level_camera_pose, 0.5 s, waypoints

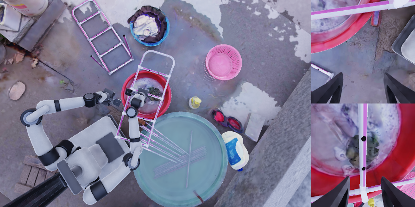R -71 1267 130, 16 96 22, 29 -26 92, 40. L -297 1270 100, 19 98 -8, -43 1 -90, 53. Camera 1664, 1 100 5, 100 -1 0
R482817282516596522529474592040 L426817275519598492457501410053

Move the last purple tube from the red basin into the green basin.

done
